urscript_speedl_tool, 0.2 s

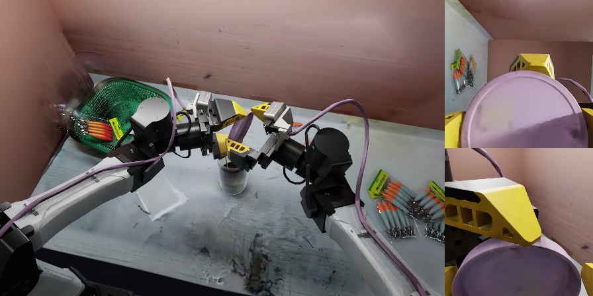R 44 484 327, -81 0 58, 58 0 81, 94. L 36 494 332, 97 5 22, 4 -100 5, 88. Camera 799, 0 87 50, 100 0 0

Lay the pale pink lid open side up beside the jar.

speedl(in_tool([0.000, 0.002, 0.001, 0.00, 0.00, 0.00]), a=5) # right
rq_move(0) # right
speedl(in_tool([0.001, -0.002, 0.001, 0.00, 0.00, 0.00]), a=5) # left
rq_move(130) # left
